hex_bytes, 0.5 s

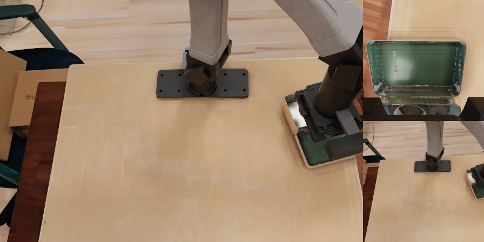R 195 715 367, 1 100 0, -97 1 -24, 39. Camera 745, -8 90 44, 100 9 0

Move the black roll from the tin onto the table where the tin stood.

7FB8068038008008007B7
